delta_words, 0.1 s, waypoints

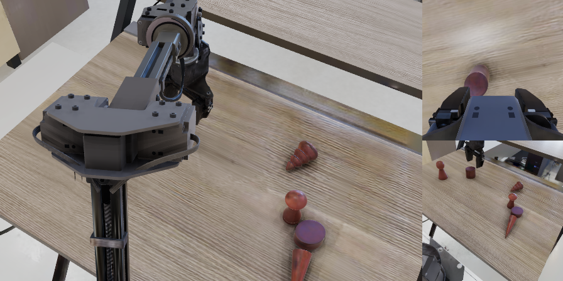R -39 503 478, -2 100 3, 73 3 -69, 51. Camera 585, 0 78 63, 100 0 0

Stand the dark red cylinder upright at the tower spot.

R left 18 down 11 away 16 tipnear 1 cw 1 tipright 1
